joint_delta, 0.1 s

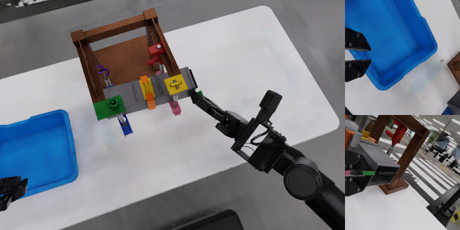R joints 13 -28 14 -111 -77 9 -11, 485 -151 158, 88 36 -32, -2 -63 -78, 7. L joints -50 89 -68 -115 72 41 -8, 406 370 167, 38 -26 -89, -57 -83 0, 15. Camera 227 17 817, 33 -11 -94, -32 -95 0

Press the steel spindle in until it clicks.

R505515482541439496578493 L500500500500500500500501
